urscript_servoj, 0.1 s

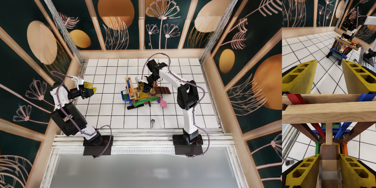R joints 31 119 104 -62 -43 -70, 332 11 149, -20 67 -72, 97 26 -3, 40. L joints 37 85 66 -74 75 75, 291 320 245, 56 -79 -27, -73 -62 29, 54. Camera -182 3 951, 51 1 -86, -1 -100 -1
servoj([0.5362, 2.0836, 1.8131, -1.0872, -0.7449, -1.2286]) # right
rq_move(145) # right
servoj([0.6424, 1.4836, 1.1566, -1.2838, 1.3052, 1.3095]) # left
rq_move(106) # left

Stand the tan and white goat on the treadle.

servoj([0.5580, 2.0783, 1.8012, -1.0255, -0.7312, -1.1846]) # right
rq_move(255) # right
rq_move(107) # left
